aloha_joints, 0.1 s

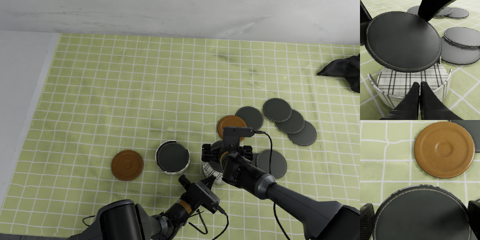R joints 45 98 -55 -43 35 77, 323 -88 81, 54 0 -84, 0 -100 0, 95. L joints -69 114 -32 -32 -60 6, 233 -54 45, 71 -61 -34, -65 -76 1, 0. Camera 17 44 931, 43 1 -90, 5 -100 1
[-1.209, 1.988, -0.563, -0.556, -1.051, 0.105, 0.00, 0.779, 1.708, -0.966, -0.743, 0.610, 1.347, 0.95]

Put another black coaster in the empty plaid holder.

[-1.213, 2.025, -0.553, -0.554, -0.996, 0.098, 0.00, 0.801, 1.721, -0.928, -0.766, 0.584, 1.394, 0.90]
